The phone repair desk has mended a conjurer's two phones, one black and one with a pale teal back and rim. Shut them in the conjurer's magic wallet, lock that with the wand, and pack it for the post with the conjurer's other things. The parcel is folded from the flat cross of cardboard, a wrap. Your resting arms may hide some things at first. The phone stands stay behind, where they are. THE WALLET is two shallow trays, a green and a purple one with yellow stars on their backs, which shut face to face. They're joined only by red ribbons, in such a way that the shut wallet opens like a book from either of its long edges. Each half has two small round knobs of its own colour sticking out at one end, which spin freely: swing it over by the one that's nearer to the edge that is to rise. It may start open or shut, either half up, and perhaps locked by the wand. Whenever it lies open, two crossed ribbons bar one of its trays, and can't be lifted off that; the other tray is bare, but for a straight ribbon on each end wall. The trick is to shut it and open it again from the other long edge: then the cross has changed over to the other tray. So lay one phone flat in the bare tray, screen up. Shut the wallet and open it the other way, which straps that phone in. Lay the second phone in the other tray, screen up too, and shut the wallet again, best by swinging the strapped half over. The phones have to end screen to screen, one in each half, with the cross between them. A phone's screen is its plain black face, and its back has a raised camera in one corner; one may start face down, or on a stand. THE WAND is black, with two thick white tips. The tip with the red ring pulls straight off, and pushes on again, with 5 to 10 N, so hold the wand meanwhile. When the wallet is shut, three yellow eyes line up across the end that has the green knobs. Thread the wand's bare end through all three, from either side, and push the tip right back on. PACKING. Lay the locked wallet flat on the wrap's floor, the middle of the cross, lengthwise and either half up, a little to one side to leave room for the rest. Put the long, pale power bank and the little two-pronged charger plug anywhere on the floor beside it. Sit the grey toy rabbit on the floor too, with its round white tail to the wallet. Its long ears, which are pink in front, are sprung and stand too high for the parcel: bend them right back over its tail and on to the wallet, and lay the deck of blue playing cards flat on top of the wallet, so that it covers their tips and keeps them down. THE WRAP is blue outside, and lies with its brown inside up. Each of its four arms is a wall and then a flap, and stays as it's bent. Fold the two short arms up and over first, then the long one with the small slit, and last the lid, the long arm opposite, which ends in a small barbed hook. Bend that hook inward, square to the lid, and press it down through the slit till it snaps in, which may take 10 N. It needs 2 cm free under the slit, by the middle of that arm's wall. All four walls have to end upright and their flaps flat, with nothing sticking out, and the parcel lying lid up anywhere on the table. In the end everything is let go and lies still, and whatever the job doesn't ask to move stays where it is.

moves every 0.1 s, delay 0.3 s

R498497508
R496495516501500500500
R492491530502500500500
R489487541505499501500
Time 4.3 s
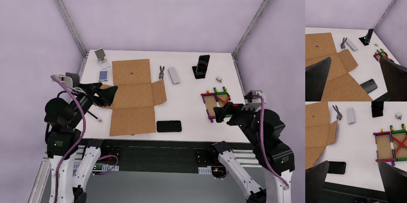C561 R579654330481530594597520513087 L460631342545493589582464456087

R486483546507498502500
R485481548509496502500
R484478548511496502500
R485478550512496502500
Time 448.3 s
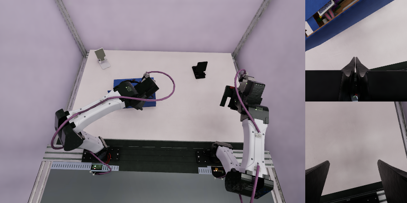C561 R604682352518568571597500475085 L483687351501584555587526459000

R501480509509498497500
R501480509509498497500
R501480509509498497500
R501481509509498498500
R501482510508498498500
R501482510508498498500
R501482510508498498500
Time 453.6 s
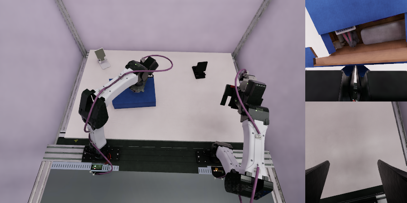C561 R604680353518564575597500477085 L477695378480588544592532479000

R501490503504500500500 L502494509503501498500
R501490503503501499500 L502494509503501498500
R501490503503500499500 L502494509503501498500
R500490503503500499500 L502494509503501498500
R501490503503500499500 L502494509503501498500
R502490503503501499500 L502494509503501498500
R502490503503501499500 L502495509503500498500
R502490503503501499500 L502496507503500498500
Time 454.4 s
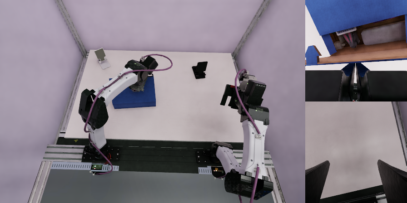C561 R604680353518564575597500477085 L477695378480588544592532479000

R502490503503501499500 L503498504
R501490503503501499500 L503499503
R501491503503500500500 L503500503
R501494502 L503500503
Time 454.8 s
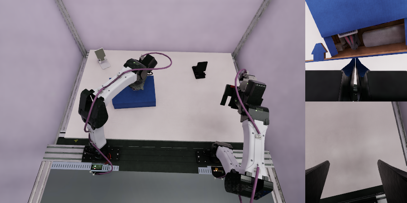C561 R604680353518564575597500477085 L477694380481587545593531479000

R501496501 L503500503
R500497502 L503499503
R500497502 L503499503
R499497502 L502499507
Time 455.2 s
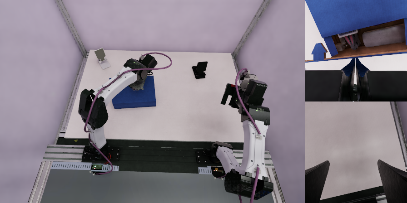C561 R604678354518563576597500477085 L477694380481587545593531479000

R500497502 L502499511
R500497502 L500499521502499499500
R499497502 L499500529
R499497502 L497504536501498500500
R500497501 L496507538500498500500
R500497501 L496512538499498501500
R500497502 L496517535498499501500
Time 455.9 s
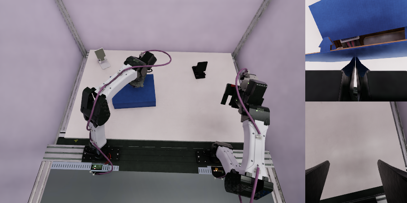C561 R604678354518563576597500477085 L477694385480587546593531481000

R499497502 L497519529497499501500
R499497502 L497520524496500501500
R499497501 L499515515497500500500
R500497501 L500514511497501500500
